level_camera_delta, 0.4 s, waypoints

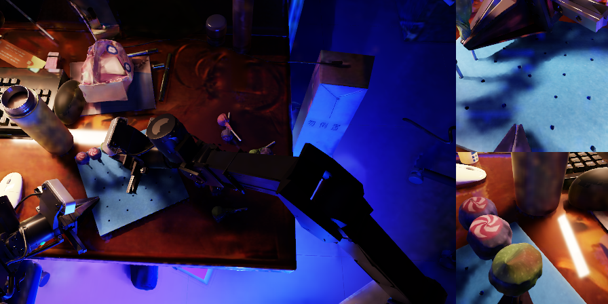R -243 730 324, -90 40 18, 20 0 98, 2. L -281 750 227, 70 38 61, 66 -1 -75, 0. Camera 766, 0 91 41, 100 0 0

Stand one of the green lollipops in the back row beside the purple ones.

R502509499498500496498 L501505498497499500500
